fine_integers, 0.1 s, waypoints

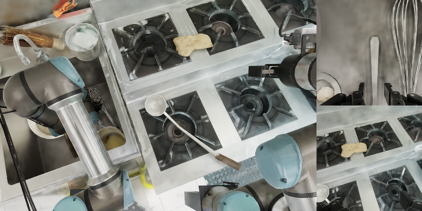R 376 -323 772, 50 1 -86, 1 -100 0, 88. L 508 356 28, 0 -1 -100, 51 -86 0, 38. Camera 75 -3 1318, 35 -2 -94, -3 -100 1
37557,-32298,77160,-30266,-166,-8149,8759,50775,35564,2767,30255,8283,-51,3762

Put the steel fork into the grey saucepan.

37557,-32299,77160,-30266,-166,-8149,8760,50894,35535,1622,30234,8334,39,3738
